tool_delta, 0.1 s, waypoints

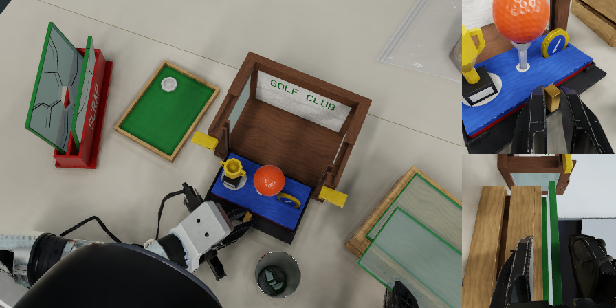R 211 604 46, -15 1 99, -1 -100 1, 30. L 21 640 148, 81 34 47, 50 0 -87, 13. Camera 681, 0 93 36, 100 0 0

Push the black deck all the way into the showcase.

R499502505499499501501 L505492515501499499487
